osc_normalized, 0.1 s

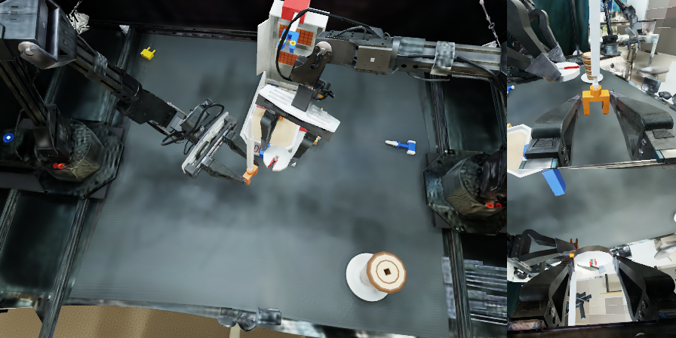R -18 -8 182, -46 23 -86, -43 -90 -1, 51. L -45 50 144, -49 -87 0, -87 49 1, 34. Camera -305 21 802, 38 2 -93, 9 -100 1

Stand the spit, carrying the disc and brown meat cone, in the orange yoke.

[0.022, 0.013, -0.003, -0.008, 0.001, -0.006, 0.69, 0.000, 0.000, 0.000, 0.000, 0.000, 0.000, 1.00]
